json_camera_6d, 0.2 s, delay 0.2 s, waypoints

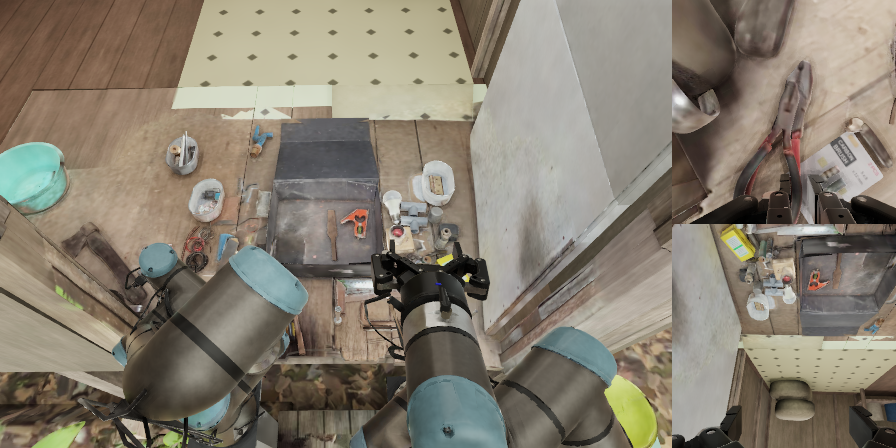R 128 33 594, 10 -46 88, -100 -4 9, 87. L -424 232 1118, -14 51 85, 52 -69 51, 18. Camera 1086, -1 -54 -84
{"right": {"position": [0.128, 0.033, 0.594], "rotation": [0.008, 0.887, 0.462, -0.995, -0.039, 0.092], "gripper": 0.087}, "left": {"position": [-0.424, 0.232, 1.118], "rotation": [-0.842, -0.513, 0.169, 0.521, -0.688, 0.505], "gripper": 0.018}}

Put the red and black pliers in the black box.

{"right": {"position": [0.128, 0.033, 0.594], "rotation": [0.008, 0.887, 0.462, -0.995, -0.039, 0.092], "gripper": 0.087}, "left": {"position": [-0.424, 0.232, 1.119], "rotation": [-0.843, -0.512, 0.165, 0.517, -0.688, 0.509], "gripper": 0.000}}
